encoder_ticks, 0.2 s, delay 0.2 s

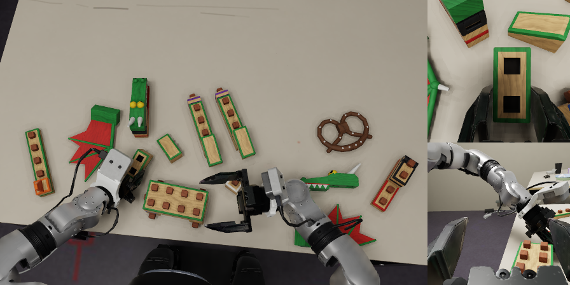R joints -46 -50 56 6 75 -18 69, 218 -9 171, -19 96 19, 97 21 -12, 77. L joints -38 83 -57 -20 -79 15 14, 302 163 32, 68 -31 -67, -44 -90 -3, 31. Camera 99 -30 919, 30 3 -95, 9 -100 0
1530,1479,2685,2114,2905,1840,2838,77,1618,2997,1399,1818,1151,2219,2202,31

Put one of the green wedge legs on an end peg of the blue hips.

1515,1514,2682,2158,2946,1869,2860,65,1529,3091,1469,1842,1053,2264,1916,0
